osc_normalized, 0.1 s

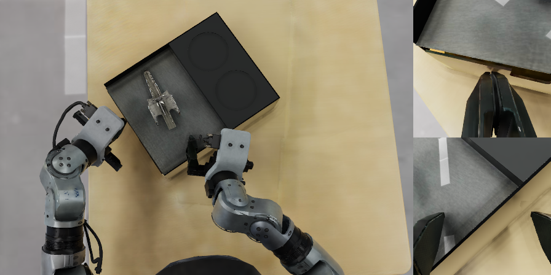R 288 -21 59, 75 9 -66, -18 -92 -34, 77. L 346 148 46, 56 -51 -65, -73 -67 -12, 0. Camera 149 5 859, 19 -2 -98, -10 -99 0

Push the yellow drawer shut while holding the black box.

[0.001, -0.002, 0.000, 0.000, 0.000, 0.000, -0.90, -0.002, 0.007, 0.002, 0.075, -0.092, -0.046, 1.00]
